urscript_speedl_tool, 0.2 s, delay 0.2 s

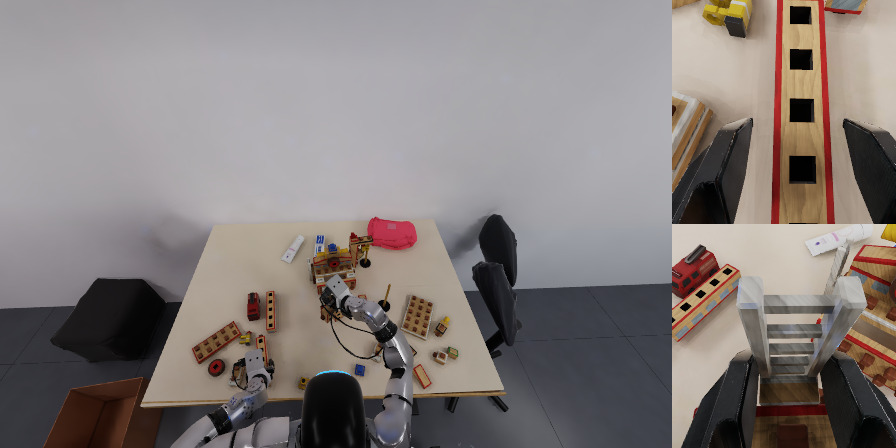R -27 807 452, -63 52 58, 68 1 73, 31. L -241 956 279, -19 70 69, 96 -1 28, 51. Camera 1004, 0 72 70, 100 -1 0

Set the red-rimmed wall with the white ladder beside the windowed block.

speedl(in_tool([-0.010, -0.085, 0.118, 0.13, 0.00, -0.07]), a=5) # right
rq_move(255) # right
speedl(in_tool([0.000, 0.000, 0.000, 0.00, 0.00, 0.00]), a=5) # left
rq_move(93) # left
